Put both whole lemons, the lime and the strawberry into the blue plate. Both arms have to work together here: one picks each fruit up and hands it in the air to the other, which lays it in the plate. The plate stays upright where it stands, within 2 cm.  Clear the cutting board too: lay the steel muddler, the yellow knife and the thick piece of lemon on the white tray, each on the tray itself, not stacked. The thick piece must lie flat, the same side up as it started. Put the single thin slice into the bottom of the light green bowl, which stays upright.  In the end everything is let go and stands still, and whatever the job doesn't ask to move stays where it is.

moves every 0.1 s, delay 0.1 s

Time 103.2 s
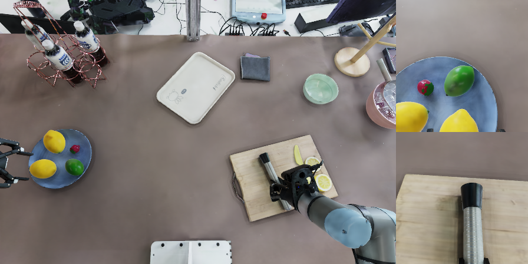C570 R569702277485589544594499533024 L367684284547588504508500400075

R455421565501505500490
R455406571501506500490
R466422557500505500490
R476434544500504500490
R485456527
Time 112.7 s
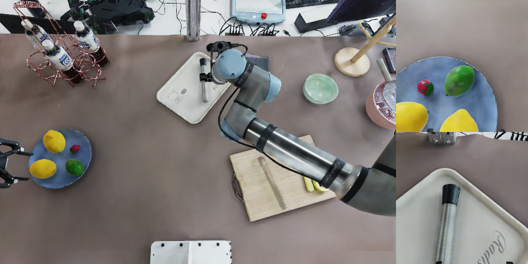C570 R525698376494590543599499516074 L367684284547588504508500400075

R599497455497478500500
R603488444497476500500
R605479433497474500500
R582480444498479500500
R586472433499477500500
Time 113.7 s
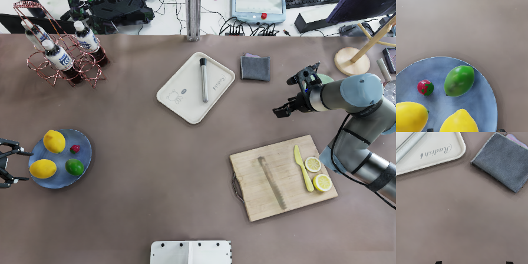C570 R582684337475592531579501561074 L367684284547588504508500400075

R528475461501489501500
R515485477500494501500
R507492488500497501500
R503496495
R501498498
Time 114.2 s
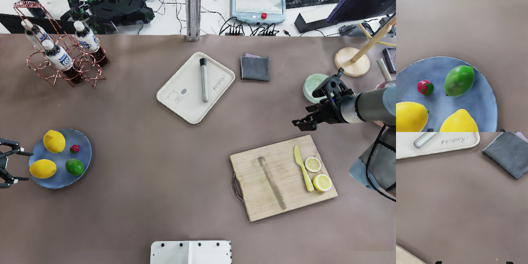C570 R589678327471591529573501568074 L367684284547588504508500400075

hold
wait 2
R502504496500499500500
R508513485500496500500
R517525468501491500500
R529537446501485500500
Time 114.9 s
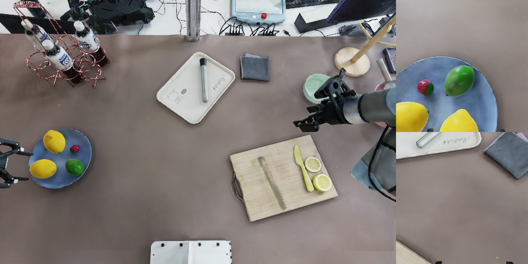C570 R591680324469591529570501571074 L367684284547588504508500400075

R541546426501480500500
R552548408502476501500
R562545395502474502500
R550533415501480501500
R554525412501479502500
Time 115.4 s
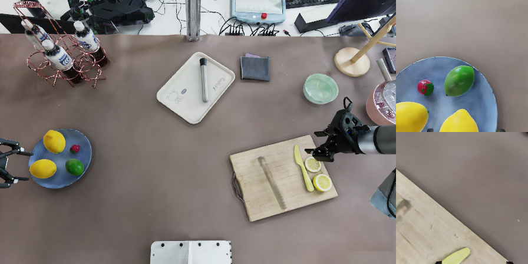C570 R604692301463590523554501584074 L367684284547588504508500400075

R555517413502480502500
R557511413502480502500
R554505420502482502500
R543501437501485502500
R530500457501490501500
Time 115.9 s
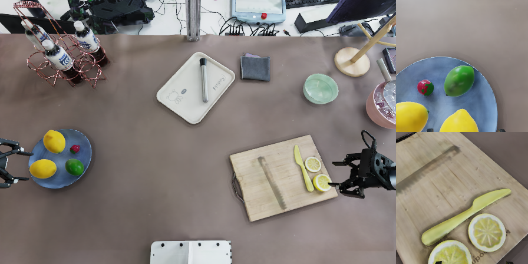C570 R619696276457589517536500593074 L367684284547588504508500400075

R518500475500494501500
R510500486
R505501493
R503501496
R502502498
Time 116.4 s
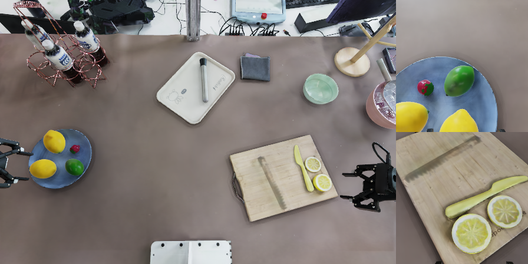C570 R623696270455588515531500595074 L367684284547588504508500400075

R501502499
hold
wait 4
R487509506
R464525514
R451533518
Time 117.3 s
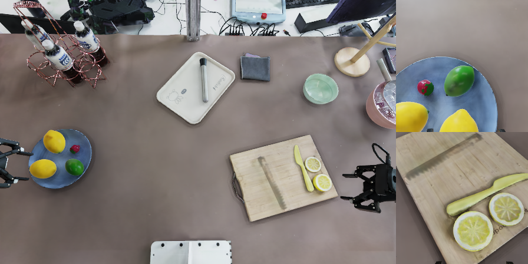C570 R622697270455588514531500595074 L367684284547588504508500400075

R456529516
R468521511
R481512506
R490506503
R495503502
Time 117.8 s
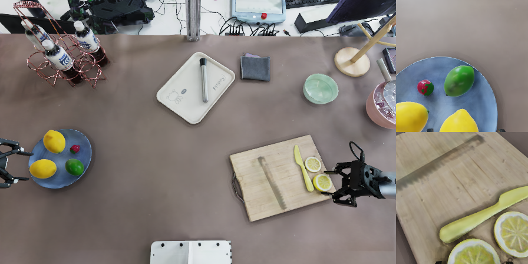C570 R612704274455588514531500595074 L367684284547588504508500400075

R497501501
hold
hold
hold
hold
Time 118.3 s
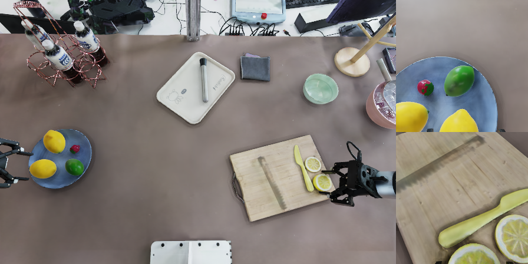C570 R611705274455588515531500595074 L367684284547588504508500400075

hold
R501499500500500500460
R500499500500500500460
R501499500500500500460
hold
R501494500500500500460
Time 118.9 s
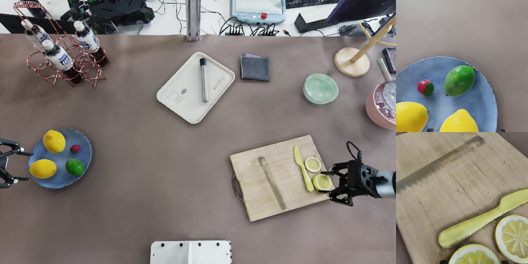C570 R611705274455588515531500595058 L367684284547588504508500400075

R501488500500500500460
R501483500500500500460
R501479500500500500460
R501477500
R501476500
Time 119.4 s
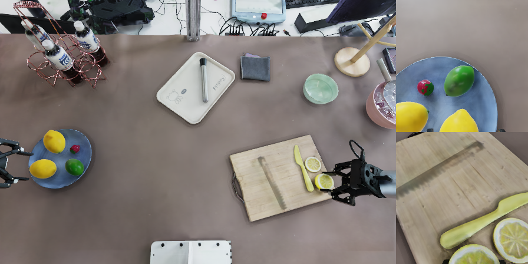C570 R611700274455588515531500595058 L367684284547588504508500400075

R501478500
R501483500
R501489500
R501494500
R501497500
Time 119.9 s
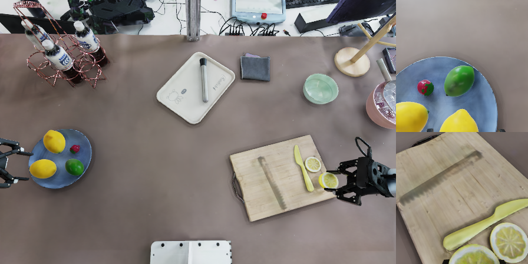C570 R611695274455588515531500595058 L367684284547588504508500400075

hold
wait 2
R496502504500501499490
R484504516500504499490
R466506535499509498490
R445505557499514498490
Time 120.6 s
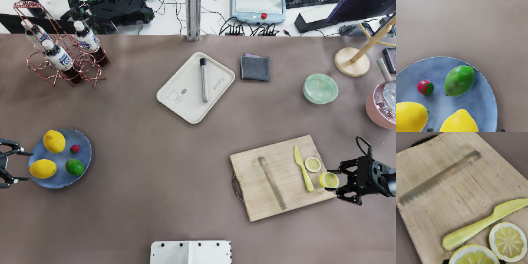C570 R610695276456589515533500594058 L367684284547588504508500400075

R425501578498520498490
R409493594498524498490
R425491577499520498490
R418482583499522498490
R414471586499523498490
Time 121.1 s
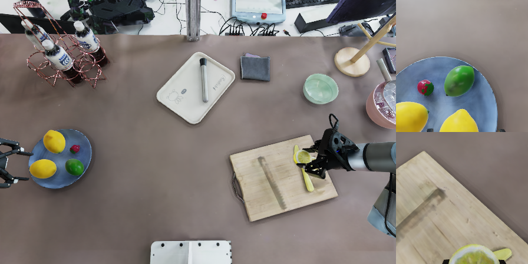C570 R586694301463590522553501585058 L367684284547588504508500400075

R431474568499519499490
R427464572499521499490
R427456570499521499490
R428449568499521499490
R434449561500520499490
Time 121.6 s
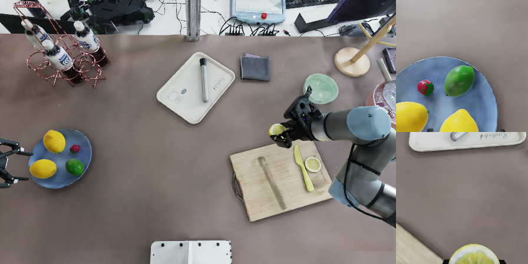C570 R566685321470591528569501572058 L367684284547588504508500400075

R449457547500515500490
R465469531500510500490
R479481518500506500490
R488489510500503500490
R493494505
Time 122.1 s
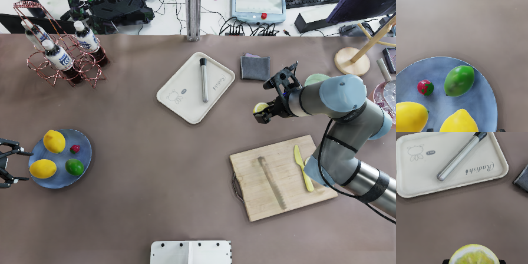C570 R554675332474591531578501563058 L367684284547588504508500400075

R496496503
R497498502
R498498502
hold
hold
